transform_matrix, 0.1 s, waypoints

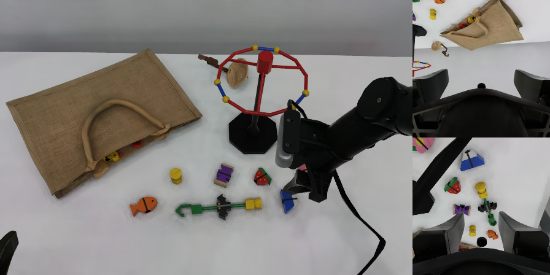R 280 -131 146, 0 40 -92, -99 15 6, 45. L 112 299 301, 86 -5 -51, 7 100 3, 99. Camera 4 1 698, 54 4 -84, 3 -100 -2
right matrix: -0.162 -0.987 0.003 0.280 -0.904 0.150 0.401 -0.131 -0.396 0.063 -0.916 0.146; gripper: 0.045
left matrix: -0.504 0.075 0.860 0.112 0.064 0.997 -0.049 0.299 -0.861 0.030 -0.507 0.301; gripper: 0.099

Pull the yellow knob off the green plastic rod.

right matrix: 0.041 -0.998 -0.044 0.280 -0.937 -0.053 0.347 -0.094 -0.348 0.027 -0.937 0.085; gripper: 0.044
left matrix: -0.504 0.075 0.860 0.112 0.064 0.997 -0.050 0.299 -0.861 0.030 -0.507 0.301
